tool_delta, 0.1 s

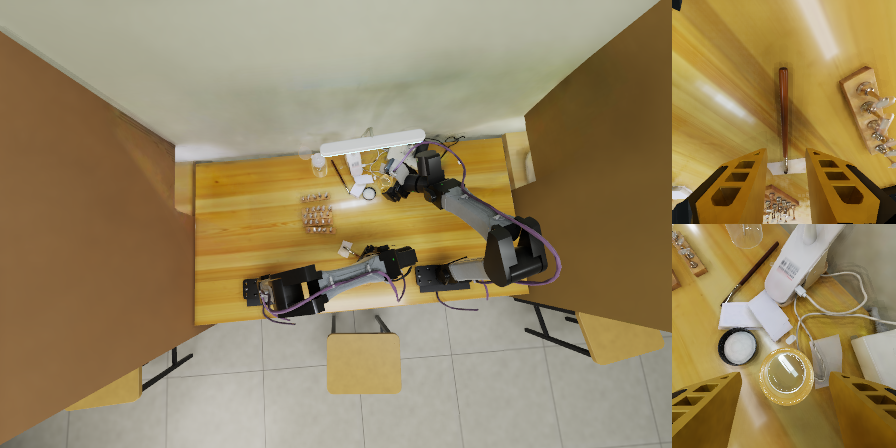R 191 838 273, -58 75 32, 49 1 87, 73. L 101 854 -7, -12 99 6, -54 -2 -84, 31. Camera 893, 0 99 14, 100 0 0

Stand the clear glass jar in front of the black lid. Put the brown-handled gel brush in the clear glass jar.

R492502516498499503499 L504498515502501499499
